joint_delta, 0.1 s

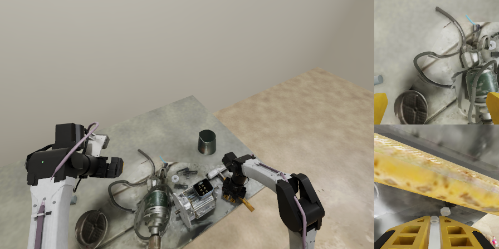R joints 25 121 84 -61 -9 54, 313 -134 15, -19 10 -98, -50 -87 1, 7. L joints 13 77 98 -83 7 12, 279 354 319, 50 -1 -87, -2 -100 0, 94. Camera -42 67 874, 69 1 -72, 4 -100 2

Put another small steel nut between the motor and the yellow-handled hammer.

R500504496503500500511
